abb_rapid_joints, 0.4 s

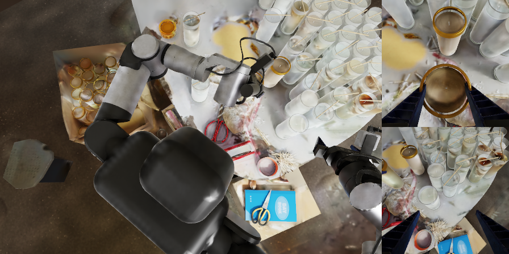R joints -24 -139 23 -116 -155 28 -119, 429 -323 293, 65 28 -70, 40 -92 0, 102. L joints -90 41 -59 -100 56 86 23, 497 0 180, 60 -14 -79, -22 -98 0, 66. Camera 60 -39 1023, 17 14 -98, 62 -79 0
T_ROB_R: MoveAbsJ [-23.9,-139.5,22.7,-116.5,-154.6,28.1,-118.9], vmax, fine, tool0;
T_ROB_R: g_MoveTo 101.8;
T_ROB_L: MoveAbsJ [-89.9,40.7,-58.9,-100.3,56.1,85.9,22.9], vmax, fine, tool0;
T_ROB_L: g_MoveTo 65.8;

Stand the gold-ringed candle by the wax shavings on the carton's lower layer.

T_ROB_R: g_MoveTo 102.9;
T_ROB_L: MoveAbsJ [-89.4,56.8,-48.7,-107.4,65.6,90.4,29.2], vmax, fine, tool0;
T_ROB_L: g_MoveTo 24.9;
